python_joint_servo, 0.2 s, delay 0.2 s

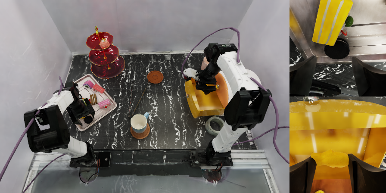R joints 4 102 97 -85 -12 -89, 323 -285 171, -2 21 -98, 100 4 -1, 56. L joints 15 87 49 -47 -2 -20, 214 357 32, 6 6 -100, 57 -82 -2, 66. Camera -125 9 848, 51 2 -86, 0 -100 -2
right.servo_j([0.072, 1.787, 1.698, -1.489, -0.216, -1.561])
right.gripper.move(0.056)
left.servo_j([0.269, 1.527, 0.848, -0.824, -0.043, -0.349])
left.gripper.move(0.066)

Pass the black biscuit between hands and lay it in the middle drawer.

right.servo_j([0.077, 1.818, 1.544, -1.313, -0.169, -1.559])
right.gripper.move(0.015)
left.servo_j([0.267, 1.560, 0.795, -0.692, -0.042, -0.352])
left.gripper.move(0.067)
